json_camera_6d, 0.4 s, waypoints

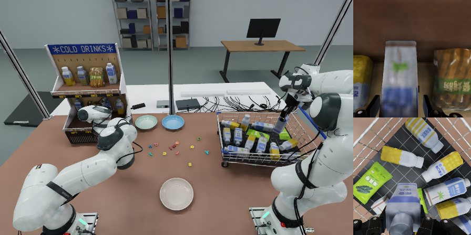R 687 5 1099, -1 79 61, -78 38 -50, 49. L -563 -73 1344, -5 -15 99, -100 2 -5, 69. Camera 996, 0 -79 -61
{"right": {"position": [0.687, 0.005, 1.099], "rotation": [0.627, 0.484, -0.610, -0.779, 0.379, -0.501], "gripper": 0.049}, "left": {"position": [-0.563, -0.073, 1.344], "rotation": [0.016, 0.988, 0.150, -0.999, 0.023, -0.047], "gripper": 0.069}}

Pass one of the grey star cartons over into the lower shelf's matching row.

{"right": {"position": [0.595, -0.035, 1.055], "rotation": [0.758, 0.401, -0.515, -0.653, 0.470, -0.594], "gripper": 0.009}, "left": {"position": [-0.562, -0.068, 1.298], "rotation": [0.015, 0.990, 0.142, -0.999, 0.022, -0.046], "gripper": 0.076}}
